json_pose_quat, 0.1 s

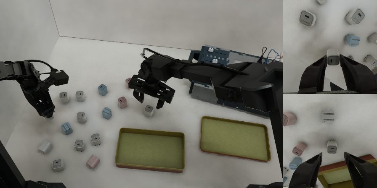R 364 16 71, 0 0 -100, -43 -90 0, 52. L 324 372 75, -8 -2 -100, -77 -64 7, 29. Camera -110 44 820, 57 0 -82, 0 -100 0
{"right": {"position": [0.364, 0.016, 0.071], "rotation": [0.000, 0.975, -0.220, 0.001], "gripper": 0.052}, "left": {"position": [0.324, 0.372, 0.075], "rotation": [0.023, 0.905, -0.424, -0.031], "gripper": 0.029}}

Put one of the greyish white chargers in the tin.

{"left": {"position": [0.318, 0.344, 0.091], "rotation": [0.031, 0.881, -0.471, -0.040], "gripper": 0.015}}
